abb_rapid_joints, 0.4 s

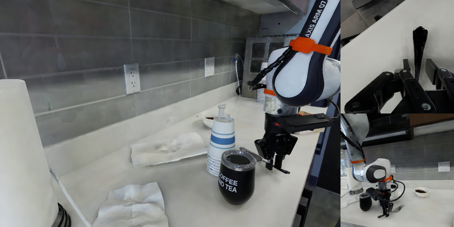R joints 17 -1 -24 -168 2 164 13, 318 -40 25, -5 1 -100, 37 93 0, 31. Camera 86 534 373, 76 -58 -31, -61 -79 -2
MoveAbsJ [16.5,-1.0,-23.7,-167.8,1.8,164.3,13.2], vmax, fine, tool0;
g_MoveTo 30.6;

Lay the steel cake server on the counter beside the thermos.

MoveAbsJ [14.1,-12.8,-24.4,-168.2,-10.1,153.4,21.5], vmax, fine, tool0;
g_MoveTo 39.6;
